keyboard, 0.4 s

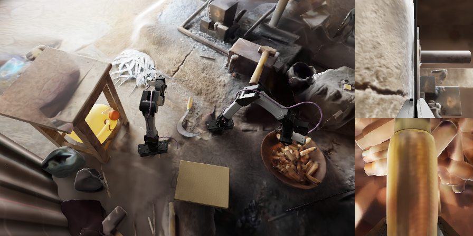R 682 1141 521, 34 92 -18, -48 1 -88, 31. L -117 1080 1029, -1 2 100, 0 -100 2, 2. Camera 1280, 0 85 52, 100 0 0

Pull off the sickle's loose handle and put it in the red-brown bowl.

R> a3 f11 s3 j1 x31 L> x2
